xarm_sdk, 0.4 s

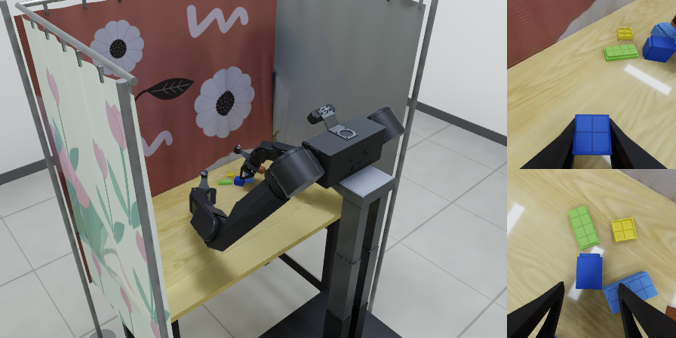R 574 -57 58, 45 29 -84, 55 -84 0, 56. L 571 146 41, 59 -58 -56, -70 -71 0, 31. Camera -789 1011 1269, 64 -52 -56, -64 -77 0
right.set_servo_cartesian([573.9, -57.2, 57.7, -180.0, -32.4, 33.2])
right.set_gripper_position(475)
left.set_servo_cartesian([571.3, 145.6, 41.3, -179.9, -56.0, -44.5])
left.set_gripper_position(260)

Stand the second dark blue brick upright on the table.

right.set_servo_cartesian([578.4, -53.4, 47.1, -179.7, -32.7, 33.4])
right.set_gripper_position(470)
left.set_servo_cartesian([572.4, 155.8, 34.7, -179.0, -55.9, -45.6])
left.set_gripper_position(0)
